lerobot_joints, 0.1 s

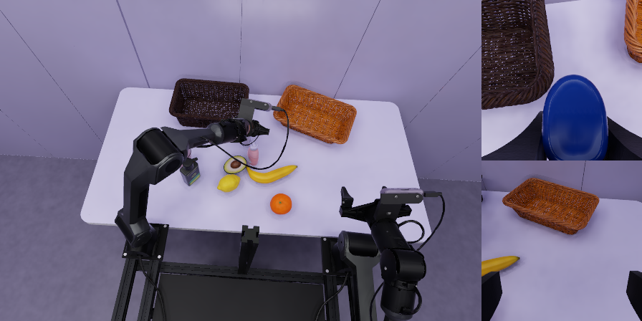R joints -2 -1 -28 3 61 -10, 116 -301 267, 88 5 -48, 8 -100 4, 100. L joints -45 115 -74 52 28 -78, 402 17 122, 62 -8 -78, -16 -99 -2, 34. Camera -185 19 953, 47 1 -88, 7 -100 2
{"right_j1.pos": -2.4, "right_j2.pos": -1.1, "right_j3.pos": -28.1, "right_j4.pos": 3.4, "right_j5.pos": 61.1, "right_j6.pos": -9.6, "right_grip.pos": 100, "left_j1.pos": -44.9, "left_j2.pos": 115.0, "left_j3.pos": -74.4, "left_j4.pos": 51.9, "left_j5.pos": 27.6, "left_j6.pos": -78.3, "left_grip.pos": 34}

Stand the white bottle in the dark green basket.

{"right_j1.pos": -2.4, "right_j2.pos": -1.1, "right_j3.pos": -28.1, "right_j4.pos": 3.4, "right_j5.pos": 61.1, "right_j6.pos": -9.6, "right_grip.pos": 100, "left_j1.pos": -44.8, "left_j2.pos": 114.3, "left_j3.pos": -74.7, "left_j4.pos": 50.4, "left_j5.pos": 28.3, "left_j6.pos": -76.6, "left_grip.pos": 0}
